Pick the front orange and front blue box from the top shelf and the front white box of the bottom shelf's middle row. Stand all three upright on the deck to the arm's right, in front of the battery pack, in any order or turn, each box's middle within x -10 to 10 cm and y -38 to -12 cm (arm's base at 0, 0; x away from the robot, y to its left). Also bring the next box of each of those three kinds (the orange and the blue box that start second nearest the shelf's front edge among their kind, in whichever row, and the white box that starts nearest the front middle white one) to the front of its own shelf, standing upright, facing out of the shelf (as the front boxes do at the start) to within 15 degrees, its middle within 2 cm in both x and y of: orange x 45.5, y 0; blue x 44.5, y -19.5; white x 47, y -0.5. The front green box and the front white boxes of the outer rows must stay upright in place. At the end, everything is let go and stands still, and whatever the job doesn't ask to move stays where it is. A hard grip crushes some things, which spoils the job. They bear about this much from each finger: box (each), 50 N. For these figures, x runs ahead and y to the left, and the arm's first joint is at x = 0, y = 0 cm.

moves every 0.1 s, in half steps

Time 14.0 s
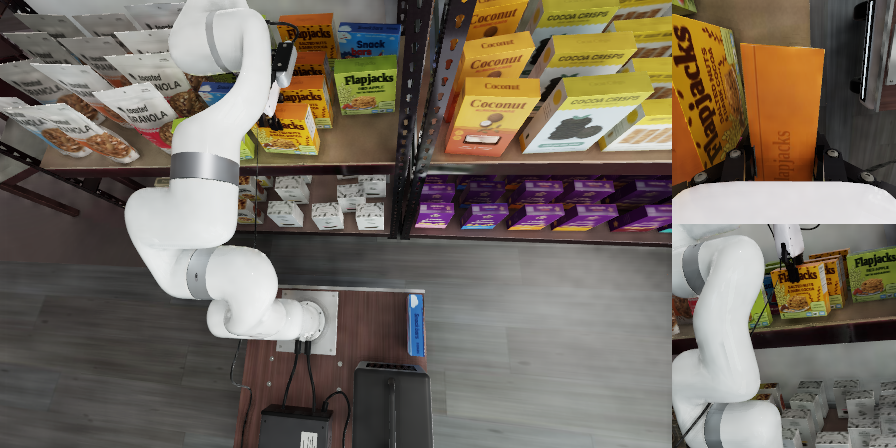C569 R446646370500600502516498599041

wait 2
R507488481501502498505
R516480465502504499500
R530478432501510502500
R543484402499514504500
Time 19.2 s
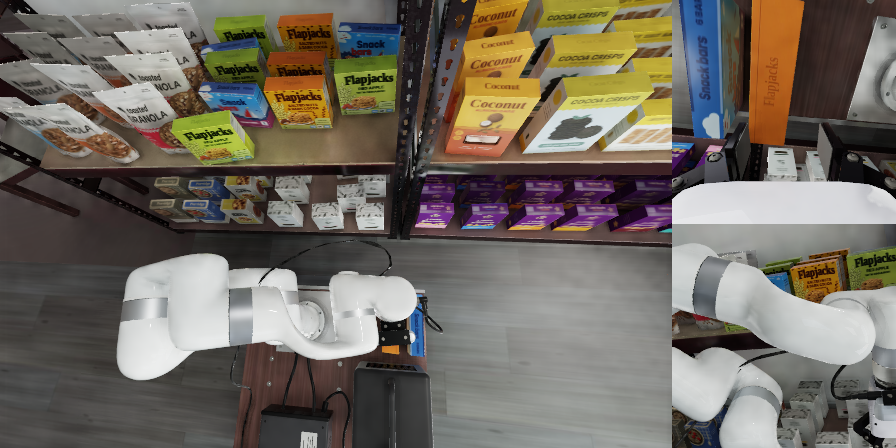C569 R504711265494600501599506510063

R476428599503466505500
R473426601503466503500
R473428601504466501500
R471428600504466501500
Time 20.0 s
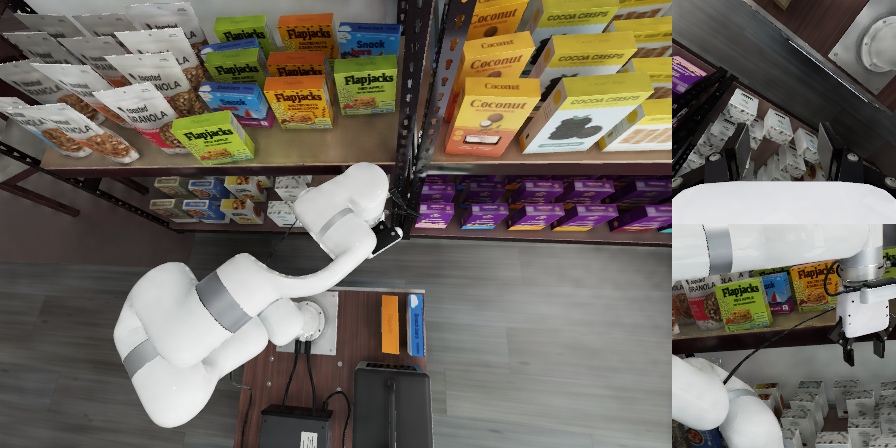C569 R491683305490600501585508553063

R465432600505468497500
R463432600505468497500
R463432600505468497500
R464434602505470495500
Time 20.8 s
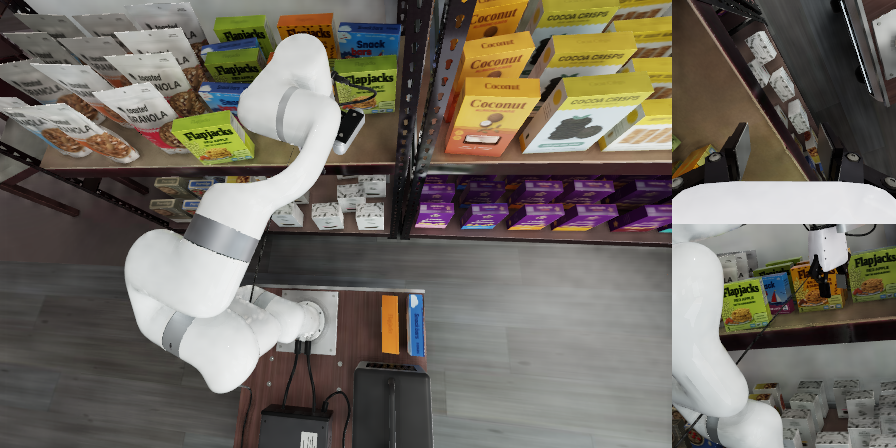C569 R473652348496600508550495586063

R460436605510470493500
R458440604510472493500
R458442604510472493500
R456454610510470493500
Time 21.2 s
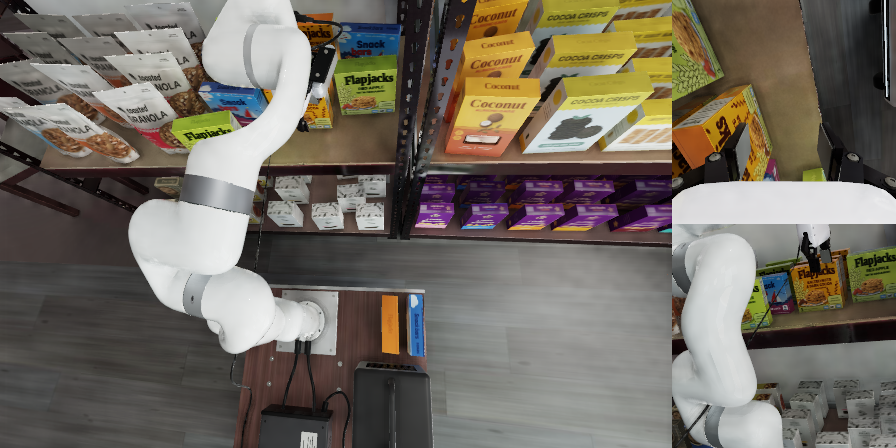C569 R465640367499599515532487594063

R456468616511470491500
R461488607509474492500
R464502596504478493500
R476510570501484496500
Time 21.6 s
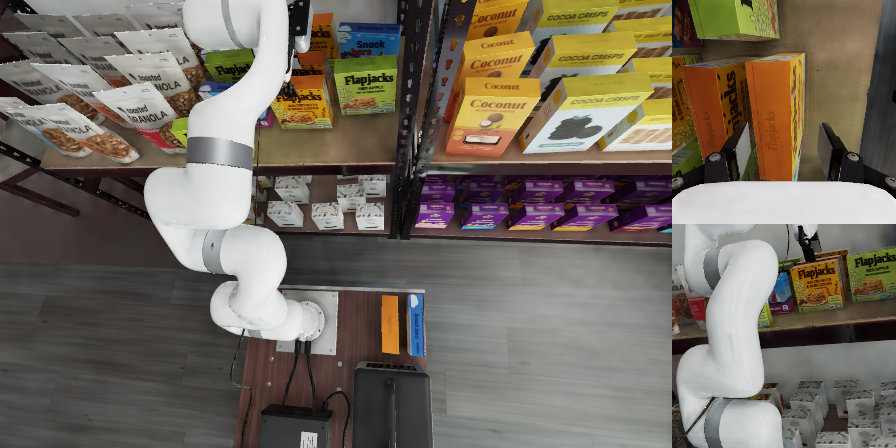C569 R456635389501598522511478597063

R483512551502490499500
R493506525
R496502507
hold
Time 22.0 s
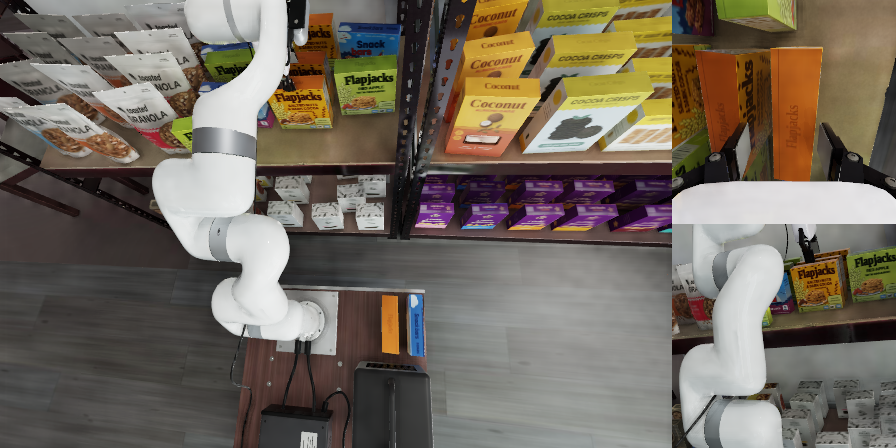C569 R455636394501597522508478597063

hold
R500514500496500499500
R501526498492500500500
R499544498485500502500
R500556500481500501500
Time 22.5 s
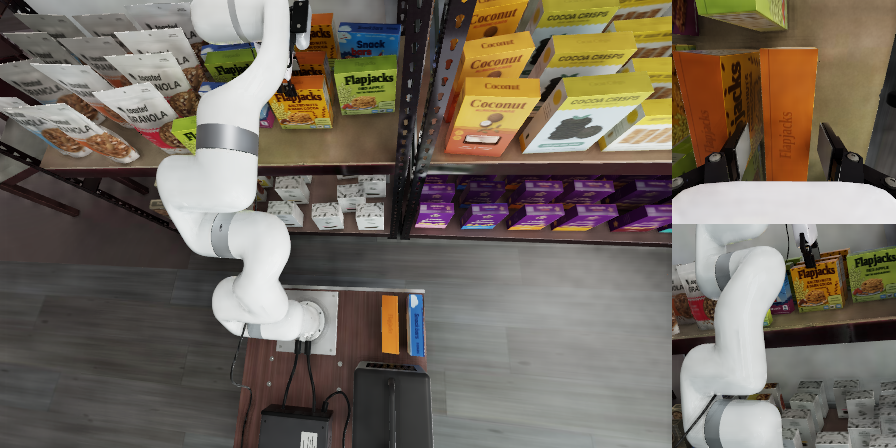C569 R455640393501599517508483598063

R499548502485498502500
R499534502489498501500
R501518496496500501460
R498510491498500499460
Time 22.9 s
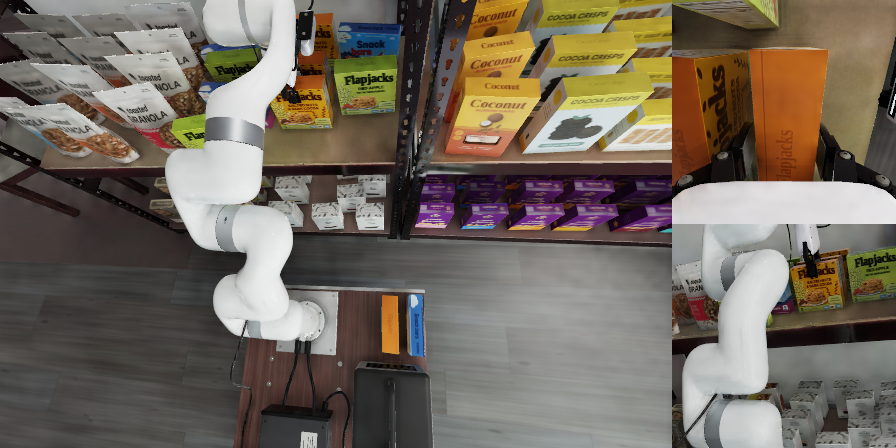C569 R455648393500600509508491599049

R499500489500500500460
R499498498500500500460
R500498500500500500460
R500498500500500500460
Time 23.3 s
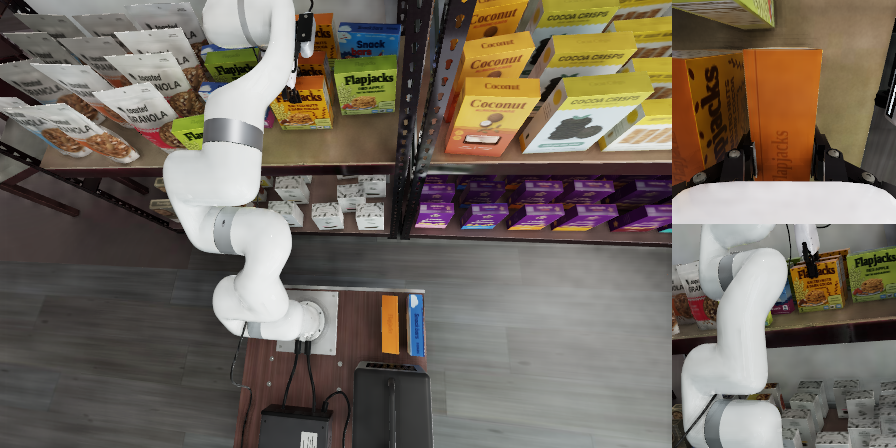C569 R455648392500600508508492599042

R498492493502500501460
R495486488
R495480480
R495478476502498499490
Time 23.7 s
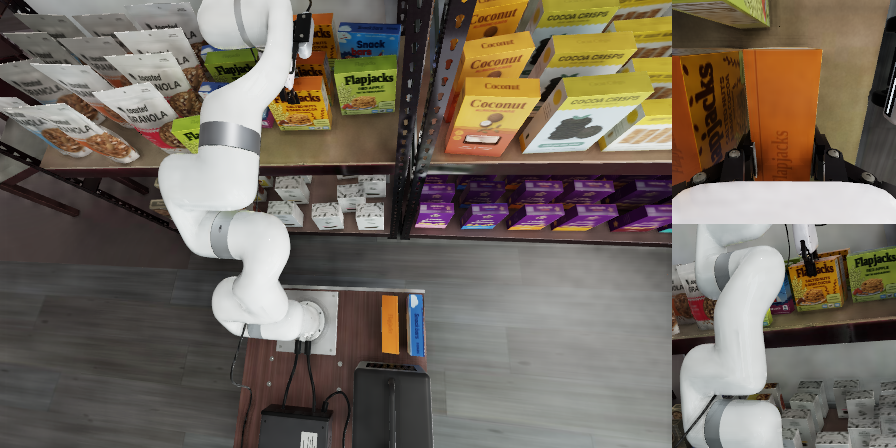C569 R454646390500600509507491599041

R496486484
R498492493
hold
hold
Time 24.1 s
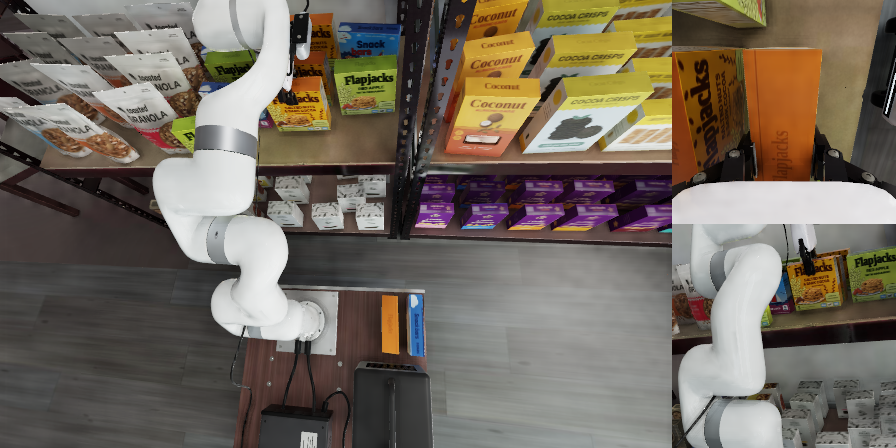C569 R454645388501600510507490599041

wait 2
R497490482500500500505
R491482466
R478482438498498499500
R468490416494498500500
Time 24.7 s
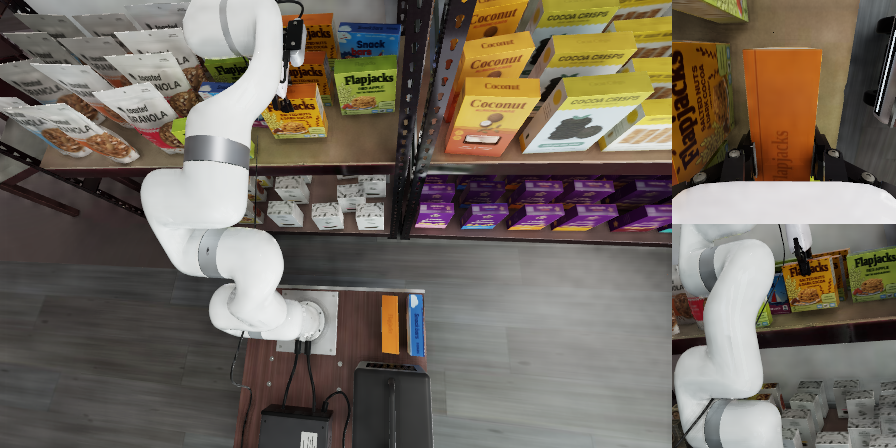C569 R451644379501600508506492600041

R470504425496498501500
R476516447498498501500
R483522464
R488520476498498499500
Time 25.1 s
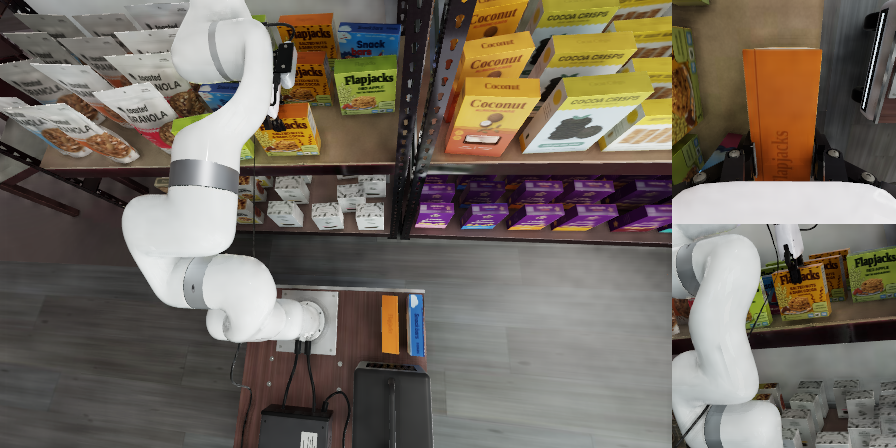C569 R446647370500600506505494600041

R494514486
R496508493
R499504498
hold
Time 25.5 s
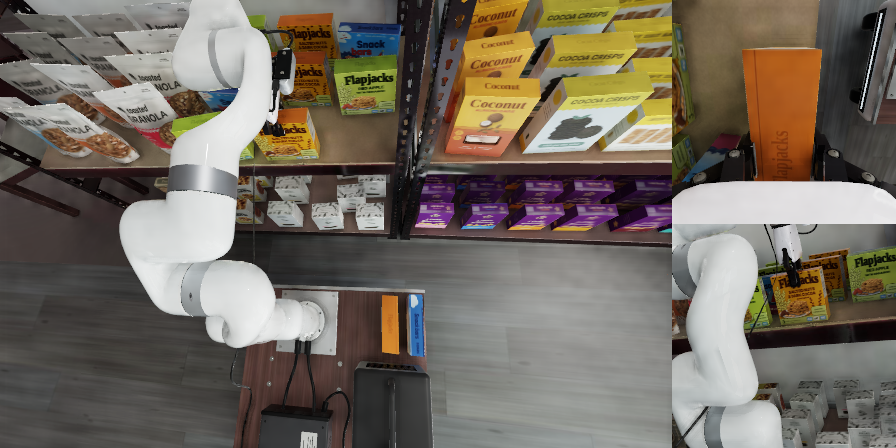C569 R445648368500600505504495600041

hold
hold
R500500500500500500524
R500502500500500500524
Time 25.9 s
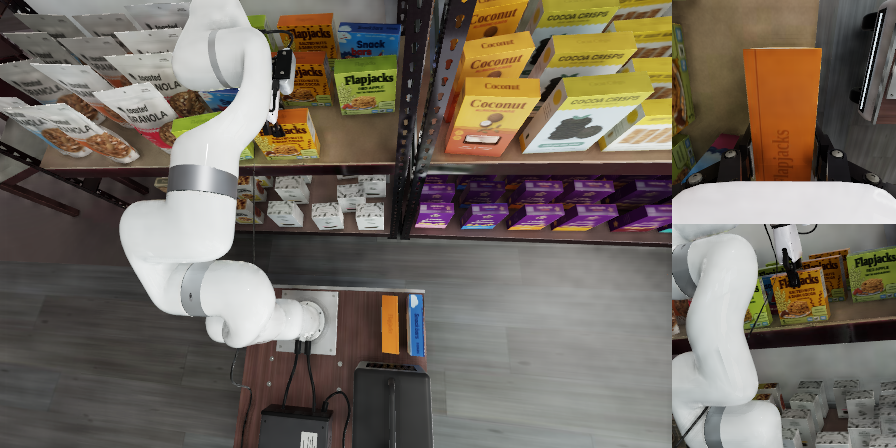C569 R445648368500600505504495600046

R500502500500500500518
R501502498500500500506
hold
hold
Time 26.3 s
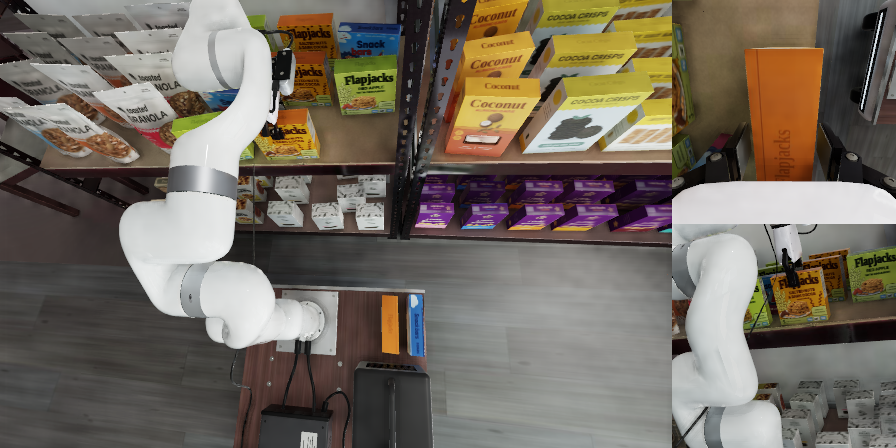C569 R445648368500600505504495600062

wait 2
R500482500
R501464498
R495446505
R491436508502502499500
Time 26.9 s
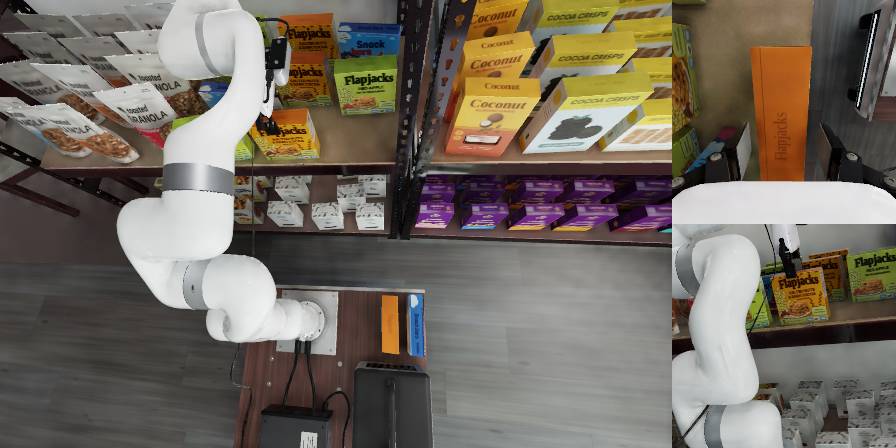C569 R445640368500600505505495600062

R465442536512506495500
R439454561519508491500
R418478576517506490495
R409494586517506490495
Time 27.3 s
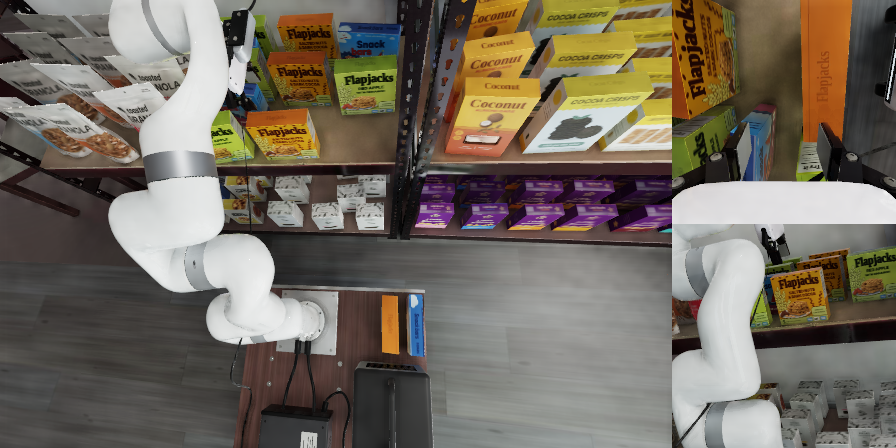C569 R434631378506598516510483598062

R404514587515506490500
R402526582515506490500
R410536566511506491500
R419540552507504491500
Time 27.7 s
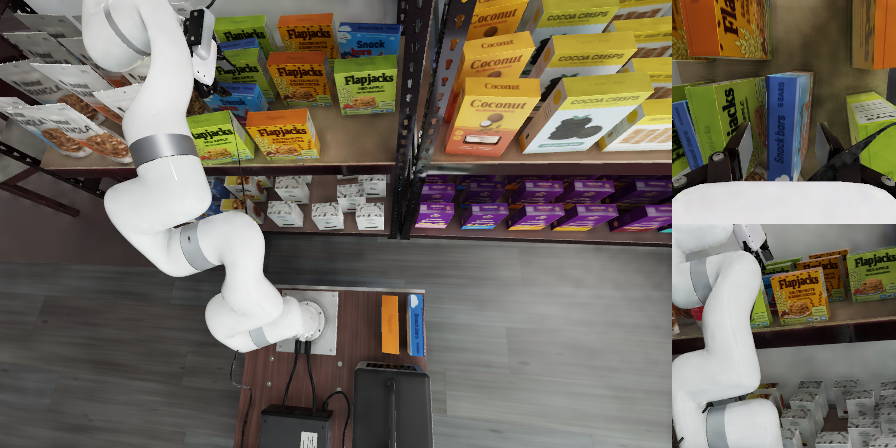C569 R413635395516595528514470594060

R444530536506502493500
R464524523
R485510508
R495504503
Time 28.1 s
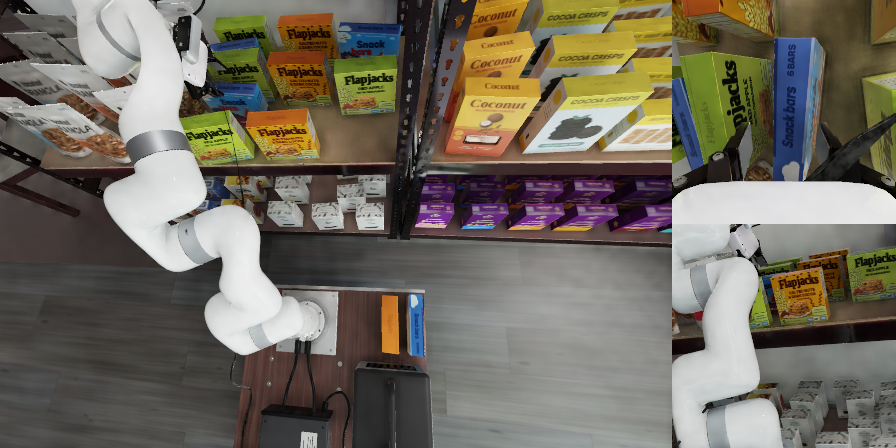C569 R407639399518594530514468594060

hold
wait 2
R502512501
R502524499501502498500
R505526495
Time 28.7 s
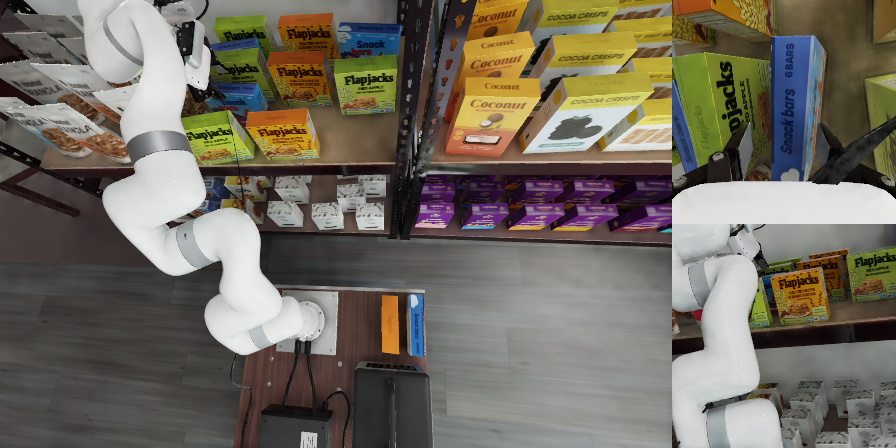C569 R407642400519594530515467593060

R504522495
R503520497
R503516497
R503510497
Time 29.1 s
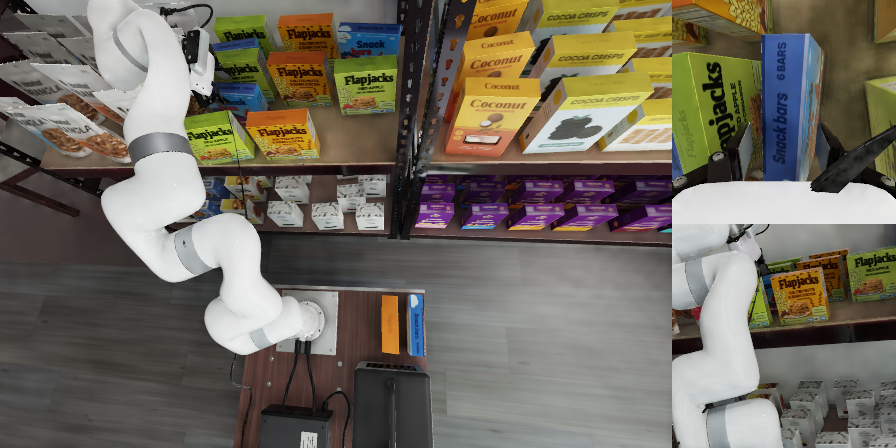C569 R407646399519594530515467593060

R502508494
R499508487
R500508479
R500510485493500502500
